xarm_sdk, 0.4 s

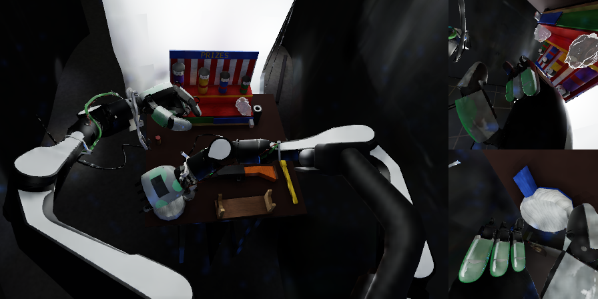R 298 163 28, -41 -9 -91, 22 -98 0, 88, tips 40 130 71, 43 14 78, 21 76 6, 35 73 -11, 48 72 -25. L 448 84 190, -53 -80 28, 82 -57 -9, 34, tips 31 -100 73, 31 -40 76, 20 -73 13, 36 -71 1, 49 -73 -16. Camera -34 159 800, 52 -20 -83, -16 -98 13
right.set_servo_cartesian([297.5, 163.4, 28.0, -179.8, 24.5, 12.8])
right.set_gripper_position(799)
right.move_thumb(40.2, 129.8, 71.1)
right.move_index(43.5, 13.6, 78.2)
right.move_middle(21.5, 76.0, 5.6)
right.move_ring(34.6, 73.5, -10.6)
right.move_little(48.0, 72.5, -25.0)
left.set_servo_cartesian([448.5, 83.7, 189.9, -18.3, 72.9, -142.5])
left.set_gripper_position(298)
left.move_thumb(31.2, -100.1, 73.2)
left.move_index(31.5, -39.7, 76.1)
left.move_middle(19.9, -73.1, 13.3)
left.move_ring(35.7, -71.5, 1.3)
left.move_little(48.9, -72.8, -15.9)

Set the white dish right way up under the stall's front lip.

right.set_servo_cartesian([296.9, 163.1, 16.0, -180.0, 25.1, 12.3])
right.set_gripper_position(850)
right.move_thumb(40.3, 129.3, 71.2)
right.move_index(43.6, 14.0, 78.2)
left.set_servo_cartesian([448.6, 83.7, 189.8, -18.5, 72.9, -142.6])
left.set_gripper_position(353)
left.move_thumb(31.2, -99.5, 73.1)
left.move_index(31.5, -40.1, 76.0)
